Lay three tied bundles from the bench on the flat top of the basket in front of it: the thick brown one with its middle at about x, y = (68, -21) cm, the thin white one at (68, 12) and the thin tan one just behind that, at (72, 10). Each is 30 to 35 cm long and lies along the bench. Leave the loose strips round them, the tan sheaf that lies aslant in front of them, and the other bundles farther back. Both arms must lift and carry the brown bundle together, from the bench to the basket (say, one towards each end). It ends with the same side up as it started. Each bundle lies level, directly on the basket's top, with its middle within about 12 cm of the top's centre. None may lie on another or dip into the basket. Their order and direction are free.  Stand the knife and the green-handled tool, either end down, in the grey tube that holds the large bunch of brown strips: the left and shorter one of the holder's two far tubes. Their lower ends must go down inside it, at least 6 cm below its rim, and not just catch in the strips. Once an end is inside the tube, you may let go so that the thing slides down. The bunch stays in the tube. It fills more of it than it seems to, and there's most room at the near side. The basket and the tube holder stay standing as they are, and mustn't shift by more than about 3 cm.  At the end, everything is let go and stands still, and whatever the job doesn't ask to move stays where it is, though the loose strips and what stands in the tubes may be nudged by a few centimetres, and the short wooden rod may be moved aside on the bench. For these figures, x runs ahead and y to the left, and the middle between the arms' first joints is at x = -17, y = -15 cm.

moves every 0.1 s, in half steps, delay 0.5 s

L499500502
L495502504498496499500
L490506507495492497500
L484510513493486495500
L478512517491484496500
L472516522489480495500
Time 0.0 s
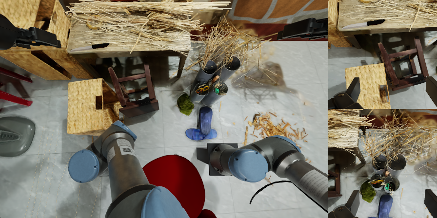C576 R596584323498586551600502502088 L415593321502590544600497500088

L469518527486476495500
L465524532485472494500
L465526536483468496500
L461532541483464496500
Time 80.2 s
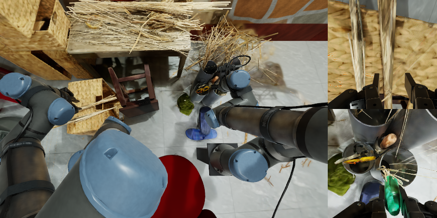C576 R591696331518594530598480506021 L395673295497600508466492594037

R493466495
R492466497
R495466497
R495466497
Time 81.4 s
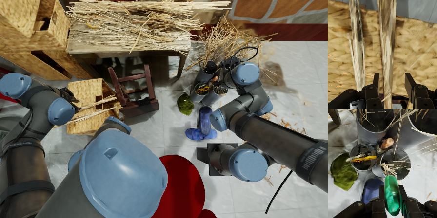C576 R588679329518594530598480506021 L395673295497600508466492594037

R495466497
R493468495
R493468495
R493468495
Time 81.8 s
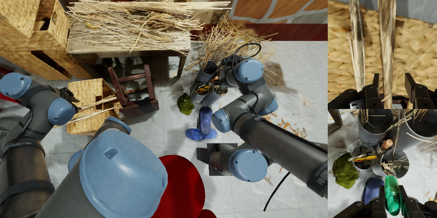C576 R587673328518594530598480506021 L395673295497600508466492594037

R495466497
R493466495
R493466495
R493466495
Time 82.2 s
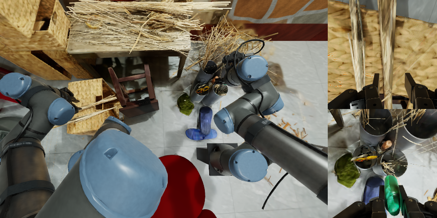C576 R586668327518594530598480506021 L395673295497600508466492594037

R495468497
R495468497
R493468495
R493468495
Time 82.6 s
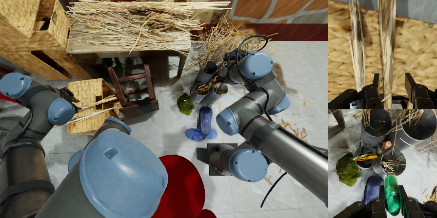C576 R585662326518594530598480506021 L395673295497600508466492594037

R493468495
R493466495
R493466495
R493466495
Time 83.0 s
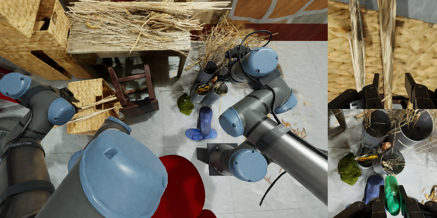C576 R583656325518594530598480506021 L395673295497600508466492594037

R493468495
R493468495
R495468497
R495468497
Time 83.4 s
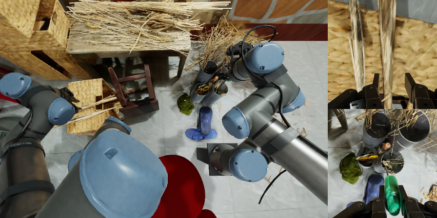C576 R582651324518594530598480506021 L395673295497600508466492594037

R493466495
R493466495
R493466495
R496468495
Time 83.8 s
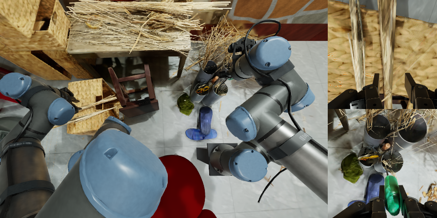C576 R581645323518594530598480506021 L395673295497600508466492594037

R495468494
R495468494
R493468495
R495468497
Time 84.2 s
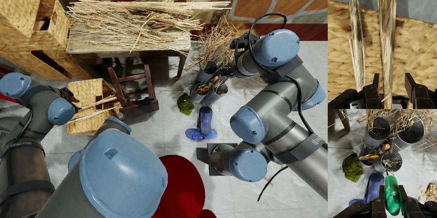C576 R580639322518594530598480506021 L395673295497600508466492594037

R495466497
R493466495
R493466495
R493468495
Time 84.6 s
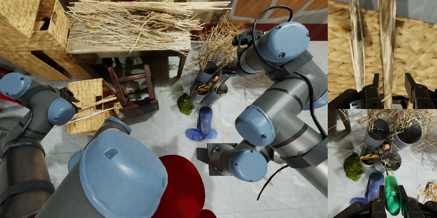C576 R579633321518594530598480506021 L395673295497600508466492594037

R495468494
R495468494
R497480498
R500490500
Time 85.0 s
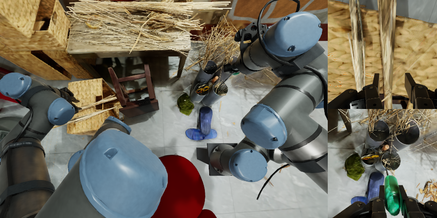C576 R578628320518594530598480506021 L395673295497600508466492594037

hold
hold
R498490513499502502490
R495464553496504509490
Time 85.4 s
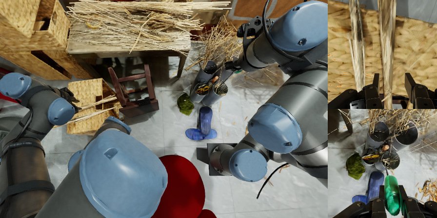C576 R577622319518594530598480506021 L395673295497600508466492594037

R493440610492506519490
R509428663493508524490
R534438694495508524490
R555456684499506522490
R552476630501504516490
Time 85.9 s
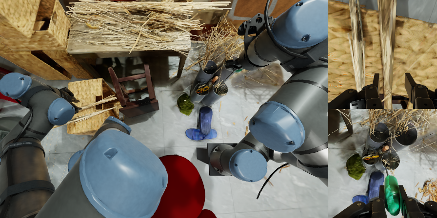C576 R576620321517594529598481505021 L395673295497600508466492594037

R529492560501502508490
R507498515
hold
hold
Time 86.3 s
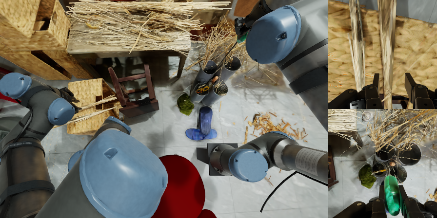C576 R579609350505597525600495501021 L395673295497600508466492594037

hold
R501512498
R501524498
R502534497
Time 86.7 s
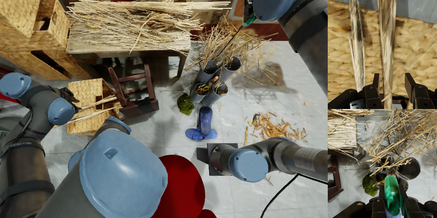C576 R584607362500597526600500500021 L395673295497600508466492594037

R502530497
R502532497
R502532497
R502532497
R502532497
R502532497
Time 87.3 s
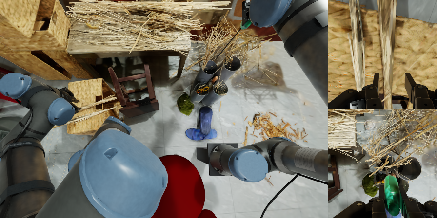C576 R584611362500597526600500500021 L395673295497600508466492594037

R502534497
R501534496
R501532496
R502532497
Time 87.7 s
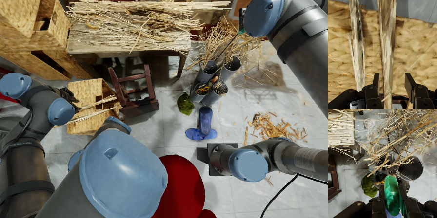C576 R585617361500597526600500500021 L395673295497600508466492594037

R502534497
R502536497
R501532496
R501532498
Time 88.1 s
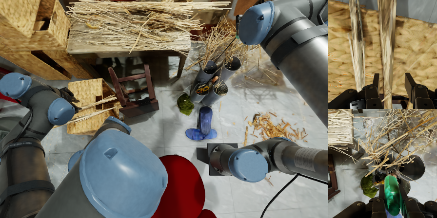C576 R585622361500597526600500500021 L395673295497600508466492594037

R501532498
R501536498
R501534498
R501534498
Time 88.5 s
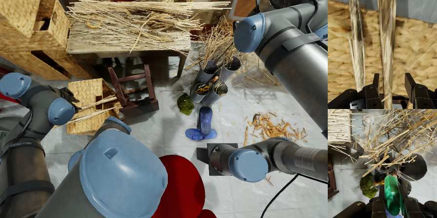C576 R585628360500597526600500500021 L395673295497600508466492594037

R502532501
R502534501
R502532501
R500532500
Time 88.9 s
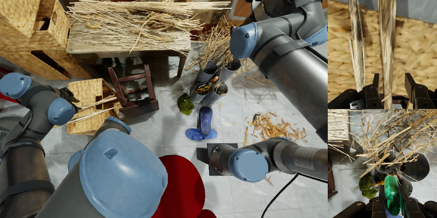C576 R585634360500597526600500500021 L395673295497600508466492594037

R500532500
R500534500498500499490
R500534500
R500522500
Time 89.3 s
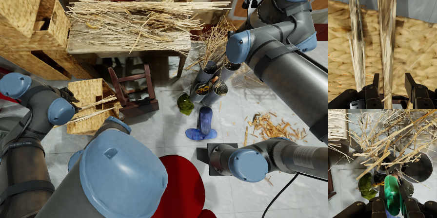C576 R585640360500597526600500500021 L395673295497600508466492594037

R500520500
R500518500
R502524501
R502522501
